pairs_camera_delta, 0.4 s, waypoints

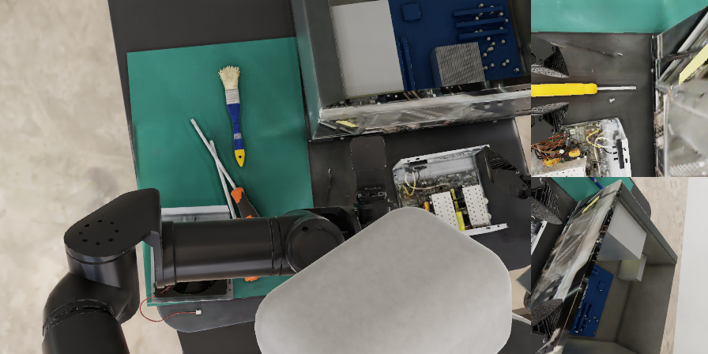R 342 -71 931, -45 -55 70, 83 -54 11, 92. L 171 59 1107, 12 -7 99, 99 -7 -12, 32. Camera 1157, 0 -17 -99

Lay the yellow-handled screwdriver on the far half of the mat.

L: position x=+2 y=+2 z=+10 rotation rx=+0.1 ry=+0.0 rz=-0.1 grip=+1
